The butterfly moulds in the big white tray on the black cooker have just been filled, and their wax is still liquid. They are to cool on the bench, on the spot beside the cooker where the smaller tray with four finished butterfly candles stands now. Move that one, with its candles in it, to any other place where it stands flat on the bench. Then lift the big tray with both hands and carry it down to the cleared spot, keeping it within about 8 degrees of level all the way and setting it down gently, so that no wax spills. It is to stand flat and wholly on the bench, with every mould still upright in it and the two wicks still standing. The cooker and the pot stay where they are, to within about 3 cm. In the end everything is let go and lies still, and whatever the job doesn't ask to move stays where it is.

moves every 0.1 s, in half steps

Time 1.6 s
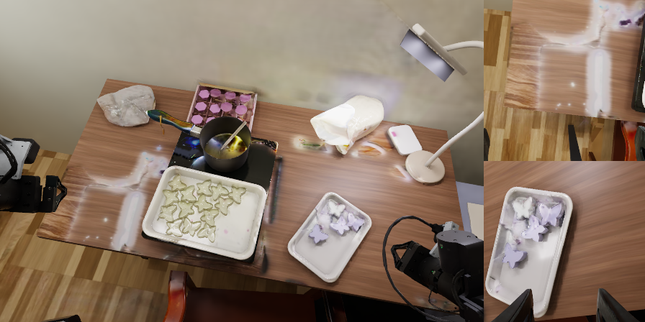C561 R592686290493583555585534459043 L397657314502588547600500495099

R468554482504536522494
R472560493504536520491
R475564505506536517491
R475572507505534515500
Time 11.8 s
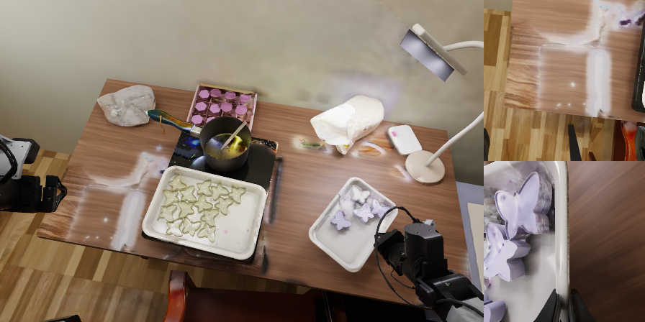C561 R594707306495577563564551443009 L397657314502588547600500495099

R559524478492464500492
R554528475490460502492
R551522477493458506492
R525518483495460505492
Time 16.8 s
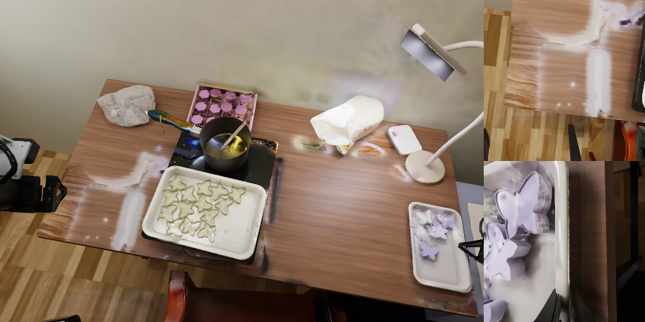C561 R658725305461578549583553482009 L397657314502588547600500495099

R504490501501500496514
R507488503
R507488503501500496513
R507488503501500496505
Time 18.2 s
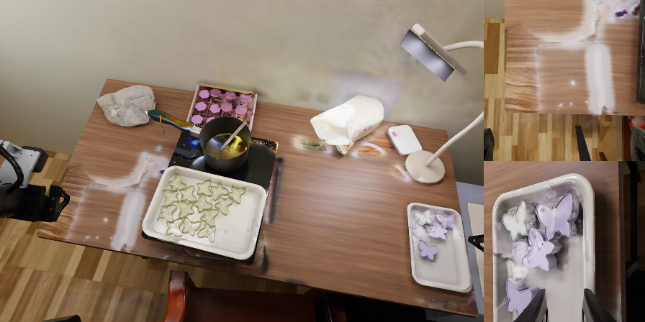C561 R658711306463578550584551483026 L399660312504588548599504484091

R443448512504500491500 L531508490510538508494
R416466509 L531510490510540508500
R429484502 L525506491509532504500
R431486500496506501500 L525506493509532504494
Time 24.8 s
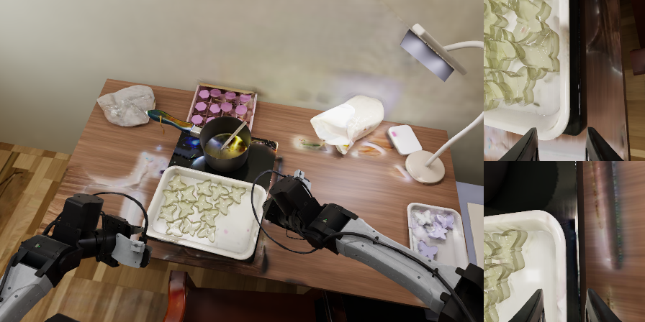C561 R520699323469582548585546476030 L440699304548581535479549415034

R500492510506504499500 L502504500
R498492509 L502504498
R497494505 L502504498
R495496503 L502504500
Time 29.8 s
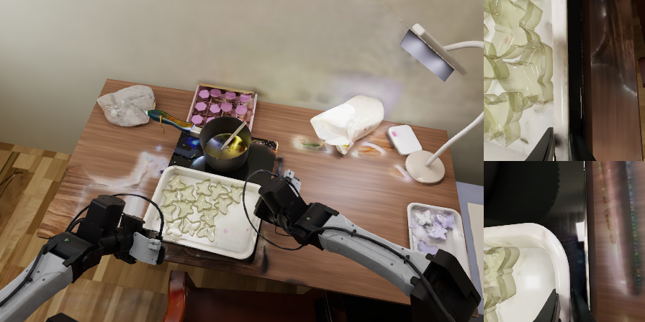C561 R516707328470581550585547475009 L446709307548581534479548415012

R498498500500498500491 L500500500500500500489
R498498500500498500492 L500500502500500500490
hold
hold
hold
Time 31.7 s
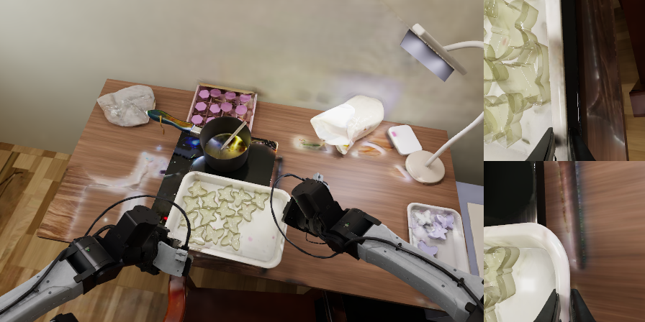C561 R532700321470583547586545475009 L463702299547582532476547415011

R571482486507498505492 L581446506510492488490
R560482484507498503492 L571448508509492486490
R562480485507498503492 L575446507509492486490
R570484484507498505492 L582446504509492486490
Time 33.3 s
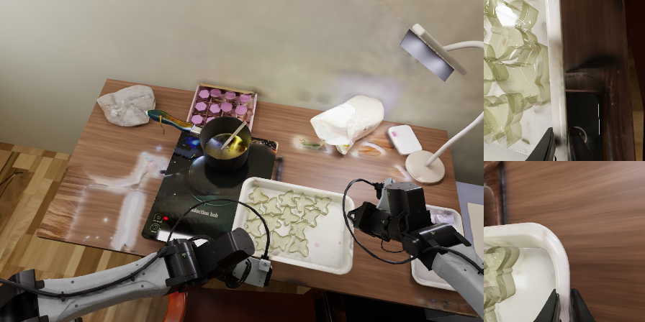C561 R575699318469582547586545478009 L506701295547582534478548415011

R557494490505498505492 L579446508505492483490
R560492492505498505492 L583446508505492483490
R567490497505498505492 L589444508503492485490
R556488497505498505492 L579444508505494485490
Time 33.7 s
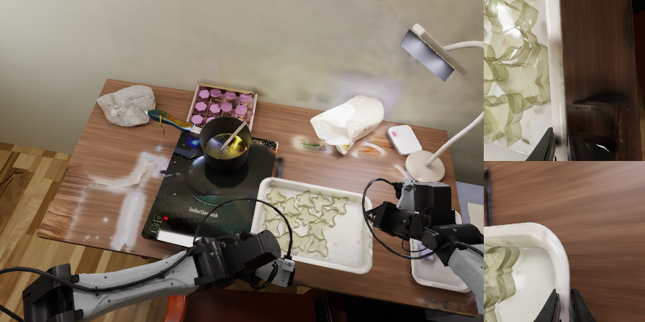C561 R586699319469582547586545478009 L518701295546582534479548415011

R552504495505498503492 L577452509505492483490
R553520491501498504492 L579458508505492483490
R549526490 L573460510503492483490
R542544487497498505492 L569476506501492484490
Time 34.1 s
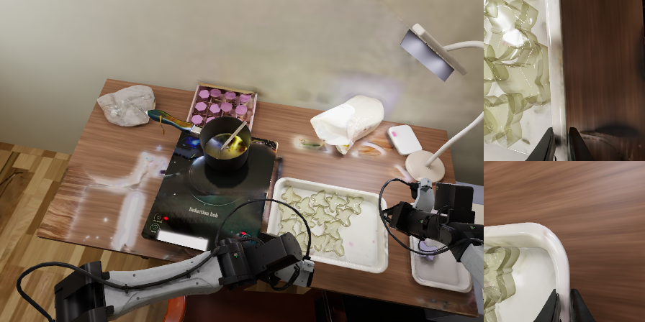C561 R596701319469582548587545479009 L528703295547581536479549415011

R540556486497498505492 L568486504501492484490
R532568485497498507492 L558506504502492487490
R523570485 L544520505502492487490
R509554486 L530508506502492489490
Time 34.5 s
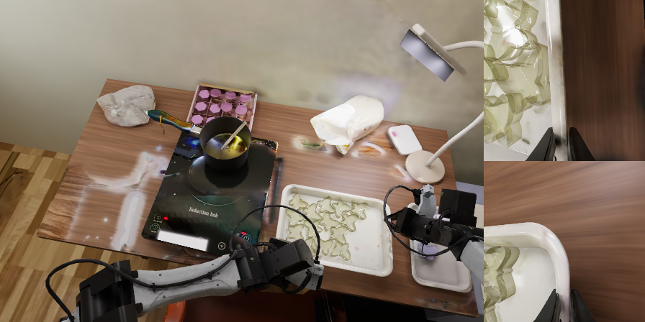C561 R602711319468582547587545479009 L534713295546582535479548415011

R501550485 L520512506502494489490
R497554484 L511518506502494491490
R494544483 L509510504502494491490
R494538481 L509500504500494492490
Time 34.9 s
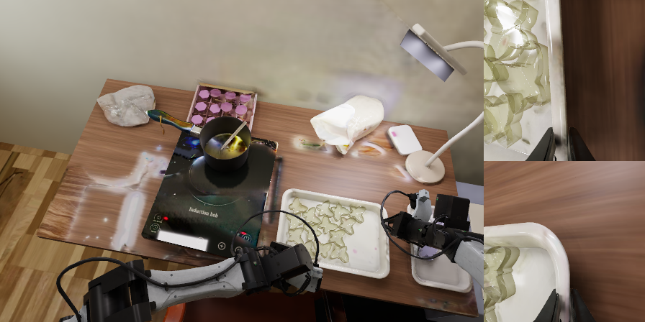C561 R603718319468582547587545479009 L535720295546582535480548415011

R494530483 L509496506502494491490
R495532485 L508498509502494491490
R494532483 L510498508502494491490
R494530481 L507498507502494491490
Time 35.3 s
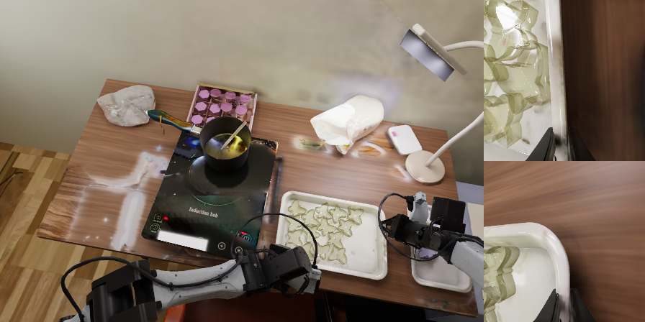C561 R603722319468582547587545480009 L535724295546582535480548415011

R494530481 L506500507501494494490
R494524481497500505492 L506496507501494494490
R492522479497500505492 L504496507501494494490
R493524477495500505492 L504500507501494496490
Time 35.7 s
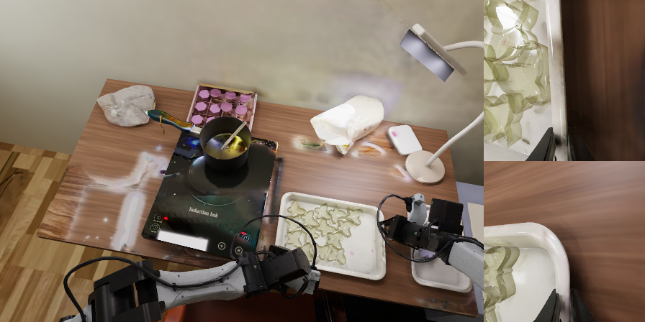C561 R603724320467582548587546481009 L535725295546581536480549415011

R493526475493500506492 L501504506499494496490
R492528473493502506492 L501508504497494496490
R494530471491502506492 L499512504498494498490
R494532469491502504492 L498512502496496499490
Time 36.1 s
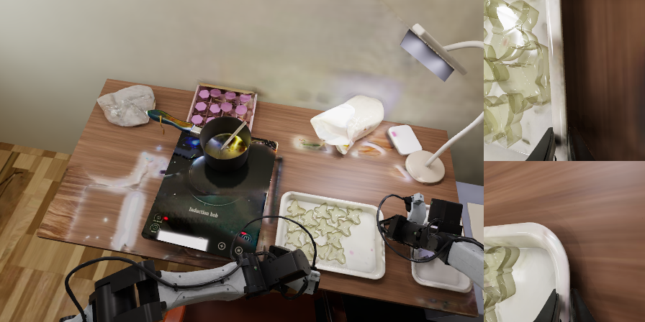C561 R603724320467581549587546482009 L535726295546580538481550416011

R493530467491502504492 L498510502496496499490
R493530467489502504492 L498510500496496499490
R493530467489502504492 L500510498496496499490
R493530467489502504492 L498510498496496499490
R493530467489502504492 L498510500496496499490
R493530467489502504492 L498510500496496499490
R493530467489502504492 L498510500496496499490
R493530467489502504492 L498510500496496499490
R493530467489502504492 L498510500496496499490
R496510482496502503507 L504494501497498496506
R499490496504500499500 L511476502501500494500
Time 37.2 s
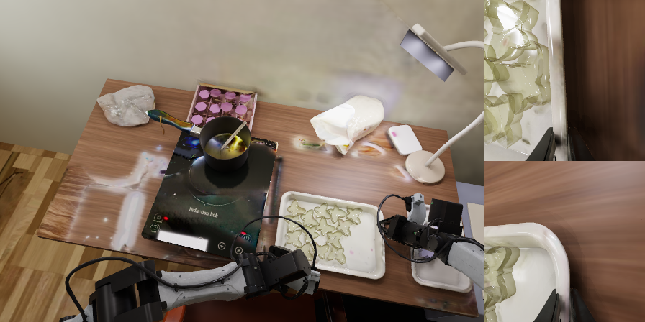C561 R603724320467581549587547482009 L535726295546580538481551416011

R500486500504500499514 L513474502500500492514
R501482504506500499500 L513470503500500492500
R501482504506500499513 L511472504501500494512
R501482504506500499505 L509472502
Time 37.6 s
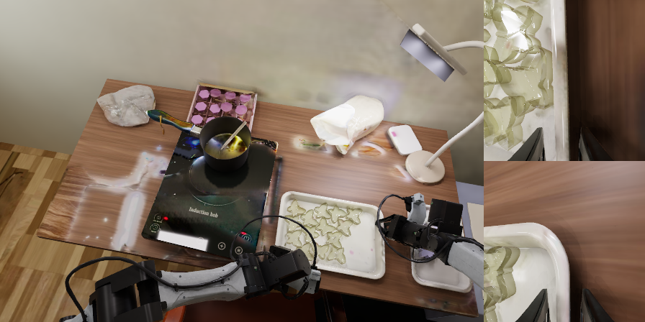C561 R603724320467581549587547482025 L535726295547580538483550415026

R501482504506500499500 L509472502
R501482504506500499500 L509472504
R501482504506500499500 L509472504
R500484502 L509472504504502497500
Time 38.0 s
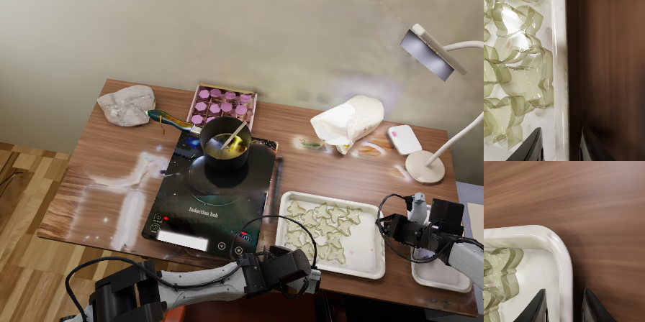C561 R603722321467580550587547483026 L535726295547580538483550415027

R505472503 L510454500505502495500
R509462502504500499500 L512436498505502495500
R518428509508500498500 L513398493507502493500
R525400513512500498500 L520356490507502486500
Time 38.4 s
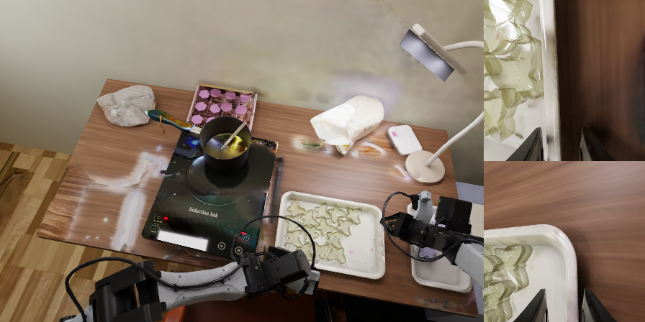C561 R605716320468581550586546481026 L533725294543583536481547414027

R519420514512498498512 L525358493509504482512
R521422502512496498512 L514342489510502478512
R522428477504496501506 L494342481509502482506
R521430475506496501507 L485358477509502484507
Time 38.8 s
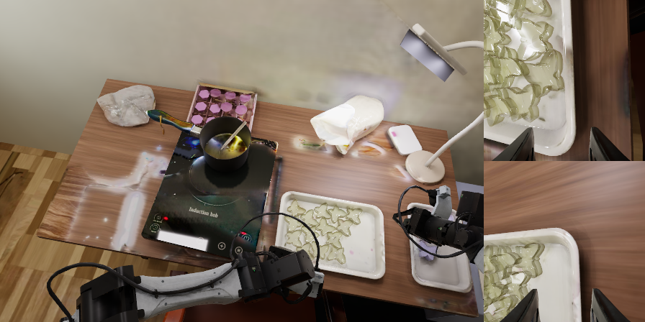C561 R609704318469580551586546479039 L533712290546582536481548414040

R518432486512494500507 L488370480511502483507
R505462493508492500500 L490402492509500486500
R500482498506492501500 L490434502509498492500
R496492503504494501500 L493454506507498496500
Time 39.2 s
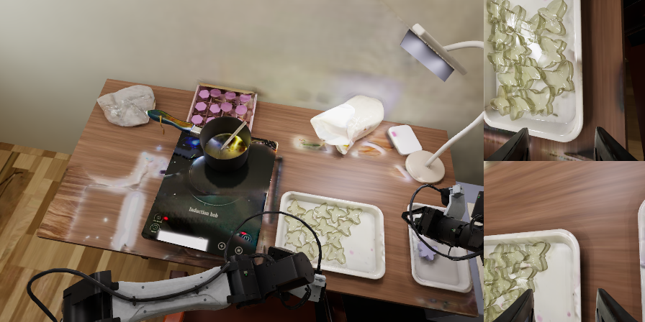C561 R611698316469579554587546482044 L533703288550579536484550415045

R496492501502494502500 L493456506507500496500
R496494501 L495454505507500494500
R496492503 L497454505507500494500
R497494505 L497454505507500494500
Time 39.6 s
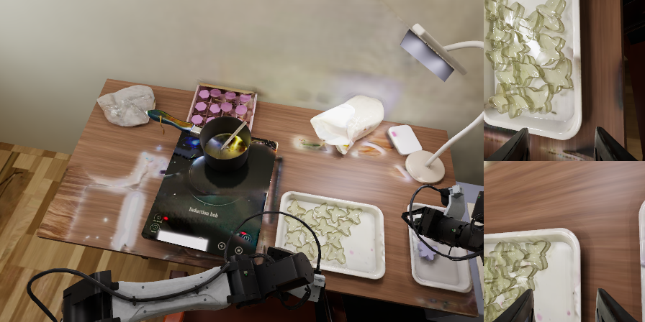C561 R611698316469579553587546483044 L532703288549579536484549415045

R497494505 L497454505509500494500
R496494503 L497454505509500494500
R496494503 L497454505509500494500
R496494503 L497454505507500494500
R496494503 L497454505507502494500
R496494503 L497454505507502494500
R498496502 L497454505507502494500
L497454505507502494500
L497454505507502494500
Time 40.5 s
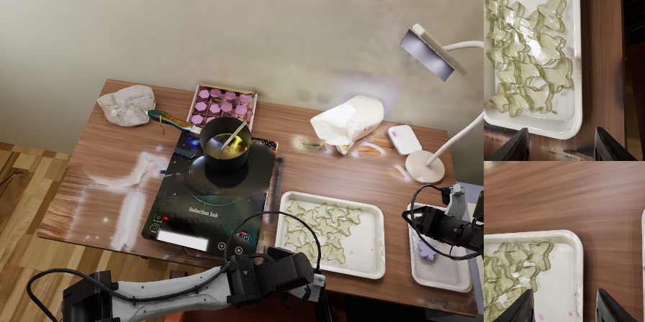C561 R611697316468578554587547484044 L532703288549579536484549415045

L497456505507500494500
L499462504507500494500
L501476504505500497500
L503486504
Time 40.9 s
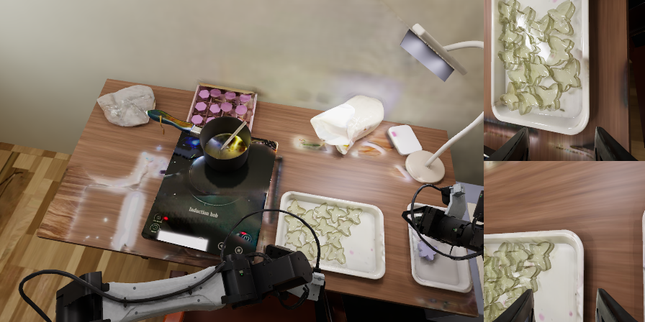C561 R611697316468578554587547485044 L532699288551577538485551415045

L502490502
L502490502
L502490502
L502490502
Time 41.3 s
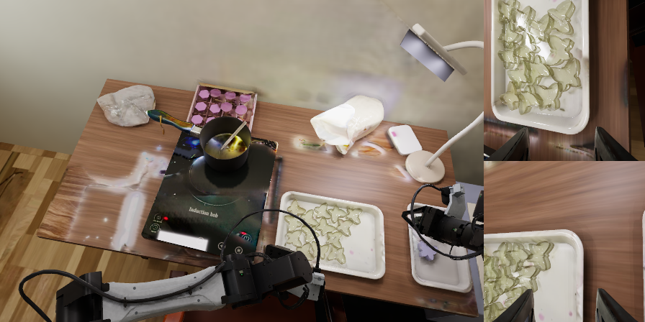C561 R611697316468578554587547485044 L532699288551577538485551415045

L502490502
L502490502
L502490502
L502490502
L504490501
L504490499
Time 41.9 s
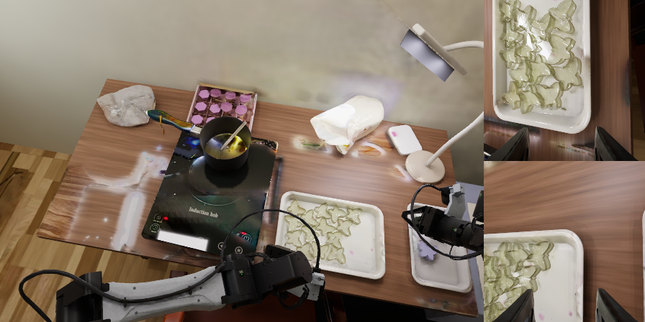C561 R611697316468578554587547485044 L532699289550577539485552416045

L504490499
L504492499
L504492499
L504492499
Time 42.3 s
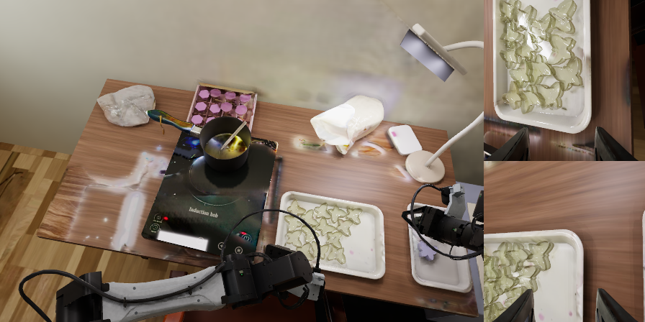C561 R611697316468578554587547485044 L532699289550577539485552416045

L504492499
L504492499
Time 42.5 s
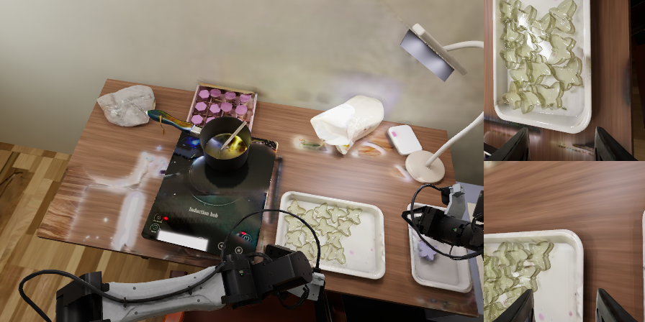C561 R611697316468578554587547485044 L532699289550577539485552416045

done
